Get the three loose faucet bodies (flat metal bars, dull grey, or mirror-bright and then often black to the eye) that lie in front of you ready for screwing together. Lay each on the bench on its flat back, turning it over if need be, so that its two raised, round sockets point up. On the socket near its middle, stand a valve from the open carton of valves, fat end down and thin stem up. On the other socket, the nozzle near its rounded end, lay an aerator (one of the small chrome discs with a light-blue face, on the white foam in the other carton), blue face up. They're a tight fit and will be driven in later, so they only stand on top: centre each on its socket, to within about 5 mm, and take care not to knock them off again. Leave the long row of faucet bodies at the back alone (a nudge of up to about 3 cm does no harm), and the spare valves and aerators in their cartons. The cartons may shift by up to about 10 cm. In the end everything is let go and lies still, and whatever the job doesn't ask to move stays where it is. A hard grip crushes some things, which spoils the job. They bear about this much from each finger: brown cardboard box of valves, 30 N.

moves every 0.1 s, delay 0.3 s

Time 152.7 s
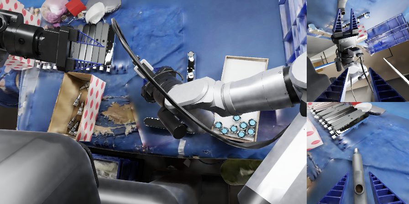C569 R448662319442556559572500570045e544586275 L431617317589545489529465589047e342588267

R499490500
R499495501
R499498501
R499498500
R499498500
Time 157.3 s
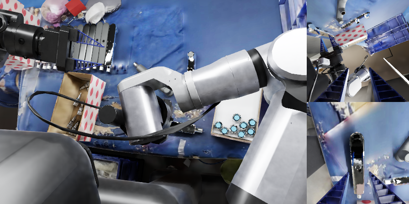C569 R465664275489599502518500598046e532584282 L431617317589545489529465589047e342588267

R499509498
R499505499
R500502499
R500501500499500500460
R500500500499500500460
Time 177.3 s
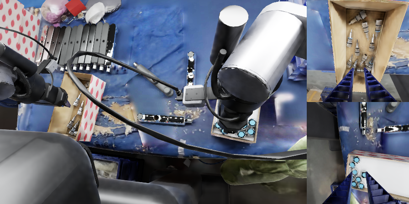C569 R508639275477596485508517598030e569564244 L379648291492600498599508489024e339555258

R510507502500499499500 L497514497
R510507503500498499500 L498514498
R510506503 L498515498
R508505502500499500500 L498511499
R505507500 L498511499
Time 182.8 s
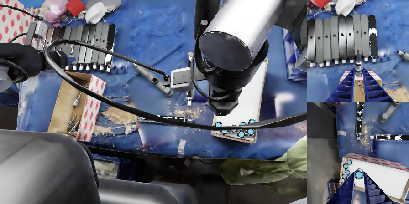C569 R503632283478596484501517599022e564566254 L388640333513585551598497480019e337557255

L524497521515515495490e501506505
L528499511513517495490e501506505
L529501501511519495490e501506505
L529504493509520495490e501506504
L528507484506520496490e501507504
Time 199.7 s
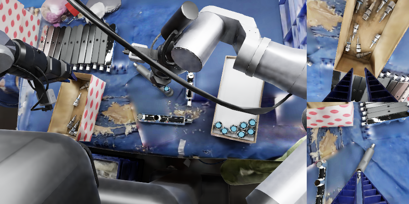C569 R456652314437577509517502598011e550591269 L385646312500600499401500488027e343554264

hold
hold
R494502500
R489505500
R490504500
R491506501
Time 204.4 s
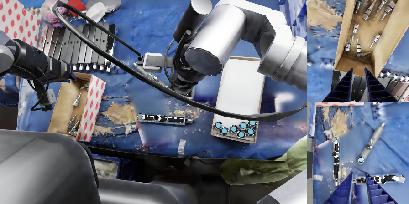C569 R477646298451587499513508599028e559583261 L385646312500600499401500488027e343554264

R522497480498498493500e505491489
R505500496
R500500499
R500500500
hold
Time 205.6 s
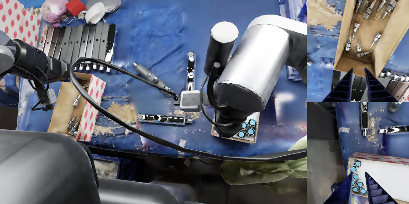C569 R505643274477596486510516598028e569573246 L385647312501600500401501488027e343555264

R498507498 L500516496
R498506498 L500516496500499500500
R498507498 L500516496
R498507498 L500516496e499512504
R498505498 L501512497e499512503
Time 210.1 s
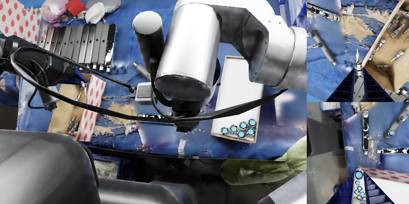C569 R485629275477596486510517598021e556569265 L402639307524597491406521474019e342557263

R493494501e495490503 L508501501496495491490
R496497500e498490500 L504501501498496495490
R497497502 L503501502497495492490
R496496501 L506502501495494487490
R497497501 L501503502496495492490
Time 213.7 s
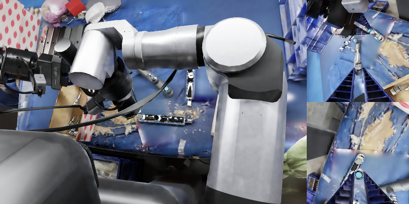C569 R441654285487596476460517590021e510579287 L412635309584553487453560435019e336568259

R499505498
R498511496
R497514493
R498514494
R497514494
R498511495
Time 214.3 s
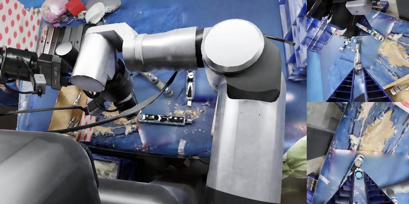C569 R441656285487596477460516590021e509580287 L412635309584553487453560435019e336568259

R498511495
R498513496
R499511496
R500506498
R500502499
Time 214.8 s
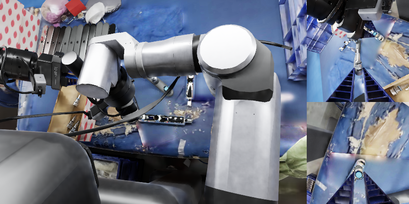C569 R439662283487596477460516590021e508583287 L412635309584553487453560435019e336568259

hold
R500501499500500500514
R500501499500500500513
R500501499499500500511
hold
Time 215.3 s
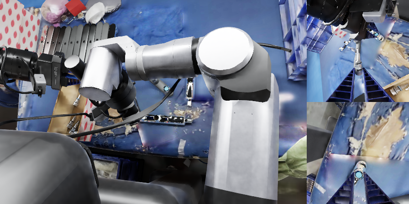C569 R439664282487596477460516590022e508584287 L412635309584553487453560435019e336568259

R500494501
R501488502
R499478508502499502500
R498471511504499503500
R494466514506497507500
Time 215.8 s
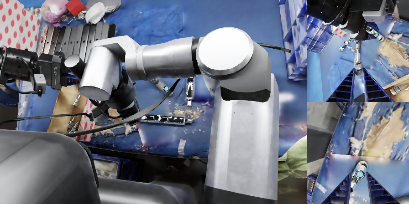C569 R440663282487596476460517590033e508584287 L412635309584553487453560435019e336568259

R491465515508495510500
R488468517510494512500
R485472518512494513500
R485475517512494513500
R485477515512493513500
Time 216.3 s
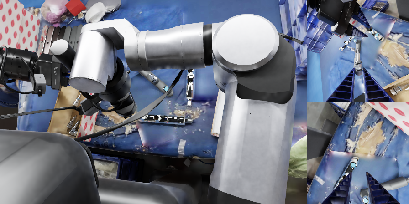C569 R437648288478596484454504589033e513577287 L412635309584553487453560435019e336568259

R486479513513493513500
R487481512512493512500
R487483510512493512500
R487485510513493512500
R489487507513493511495
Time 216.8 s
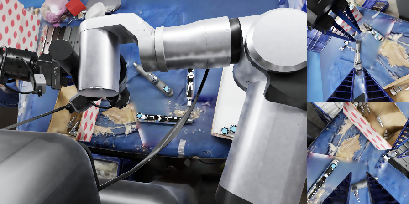C569 R429636297457590502447472580033e522574285 L412635309584553487453560435019e336568259

R490488506513493511495
R490491504513493511500
R491493502513493511500
R495496499510494508500
R498500499506496505500
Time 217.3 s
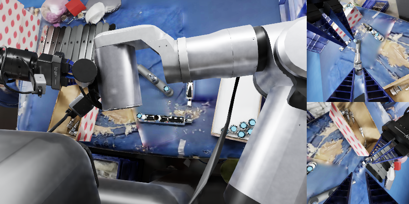C569 R423629302438576517447443563029e530577283 L412635309584553487453560435019e336568259

R497500500506497505500
R498500500506497505500
R499500498504498503500
R499500499505498503500
R497500498507497504500
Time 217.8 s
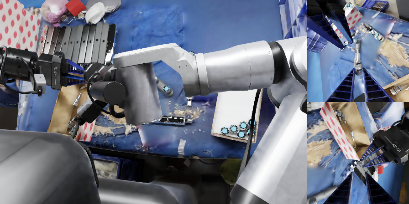C569 R420627302427564523451427547029e536583280 L412635309584553487453560435019e336568259

R498502498506497504500
R499502498504497503500
R500502499504498503500
R500501500503499502500
R501502499
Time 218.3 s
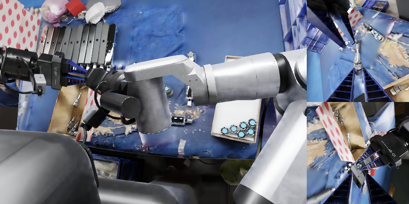C569 R418626301422557525454419537029e539588278 L412635309584553487453560435019e336568259

hold
hold
R498502502
R496504502
R494505502
R495505502
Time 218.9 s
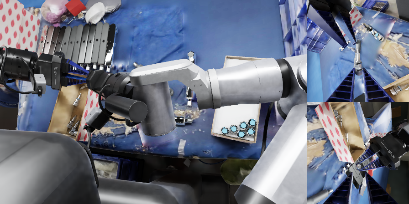C569 R418627301420554526455417534029e540590277 L412635309584553487453560435019e336568259

R496504502
R496504502
R496504502
R497503502
R498503502
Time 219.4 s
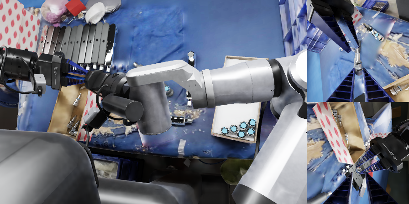C569 R415629302420554526455417533029e537592278 L412635309584553487453560435019e336568259

R498503502
R497503501
R497503501
R498503501
R498503502499501500500
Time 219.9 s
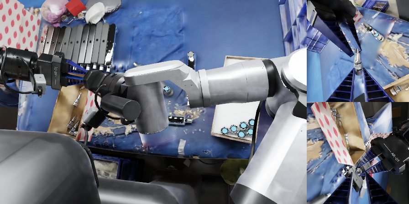C569 R414630302420554526455417533029e536593278 L412635309584553487453560435019e336568259

R497502502
R499502501
R499502501
R498502501
R497502502
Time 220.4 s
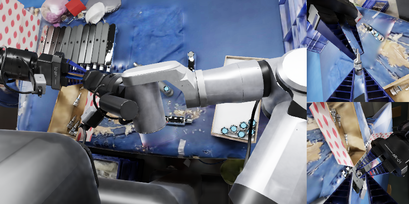C569 R412631303420554526455417534029e534594279 L412635309584553487453560435019e336568259

R498503502
R499502501501500499472
R500501501500500499472
R500500501500500500485
R500500501500500500492
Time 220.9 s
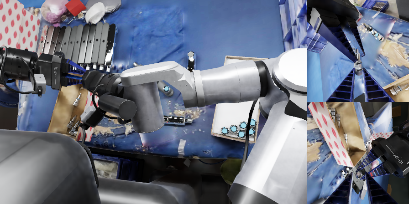C569 R412631303420554526455417534022e533594279 L412635309584553487453560435019e336568259

R500500500500500500492
R500500500500500500492
R500500500
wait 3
L500500500500500500514
L500500500500500500509
L500500500500500500506
hold
L496497499
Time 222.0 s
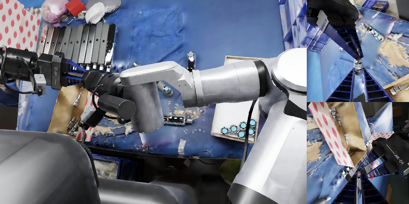C569 R412632303420554526455418534010e533594279 L412635309584553487453560435024e336568259

L492494498
L484494493502501502500
L480495487504503504500
L477499479505507507500
L476503475506509509500
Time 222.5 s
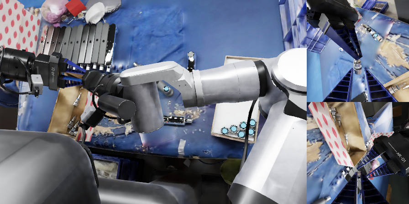C569 R412632303420554526455418534010e533594279 L409634308584553487452560436027e335567257

L486502485504505505500
L489504484504506506500
L484508477507510510500
L483507477508511511500
L486505481508511511500
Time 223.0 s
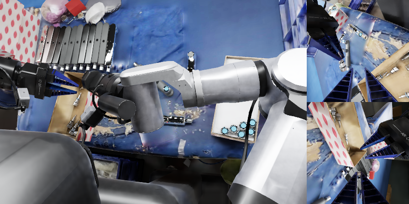C569 R412632303420554526455418534010e533594279 L399634299576563483439559447027e333562249

L488503485509511511500
L490502488509511511500
L491502490508511512500
L492501493508512512500
L493501494508512511500
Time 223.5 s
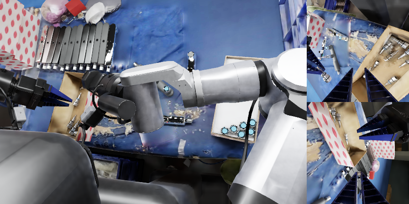C569 R412632303420554526455418534010e533594279 L391638289558580481420551469027e332557242

L493502496508511511500
L493503496508511511500
L493504497509512511500
L493507497508511511500
L494508498507509509500
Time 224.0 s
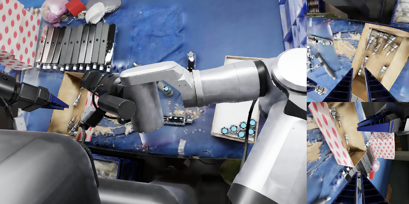C569 R412632303420554526455418534010e533594279 L386640286535592484406535494027e332555239

L496505498505507506500
L497504498504505505500
L497505499504505505500
L497506499503505505500
L497504499502503503500
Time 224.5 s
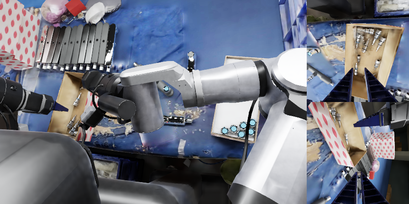C569 R412632303420554526455418534010e533594279 L382643285518598492403519513027e332554238

L498504498502502502500
L497505498502503503500
L498503497
L500501498
hold
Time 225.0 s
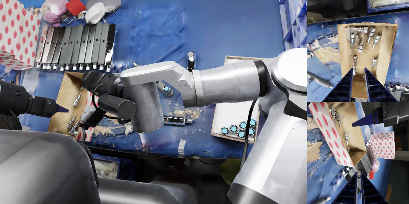C569 R412632303420554526455418534010e533594279 L381645285511599496403512520027e332554238

hold
R503501502498502500492e501503499
R512506504491507499492e505509495
R525513505483513499492e511517489
R537518503476518498492e516523483
R549524496470520497492e520527477
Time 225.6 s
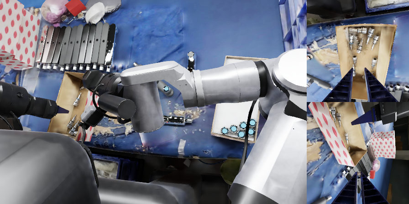C569 R413633304421556526455419538010e534596278 L381645285510599497403511522027e332554238

R555526487467520496492e522529472
R559527477466519495492e522528468
R557522468467516496492e521525466
R553517463470513496492e519521466
R546511465475510496492e515516471
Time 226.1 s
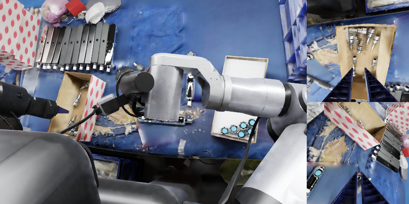C569 R436645299433572517472454584010e542607268 L381645285510599496403511521027e332554238

R535506471481507497492e511511477
R521503482489504498492e507506486
R508501493496502499492e503502494
R502500499
hold
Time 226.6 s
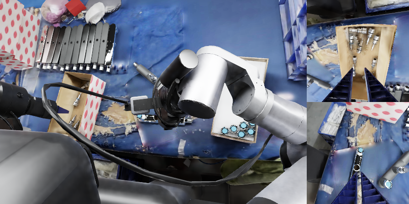C569 R458652282439579494487498599010e549616253 L381646285510599496403511521027e332554238

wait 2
R495503500
R489505499
R489504499
R490505500
R489508500
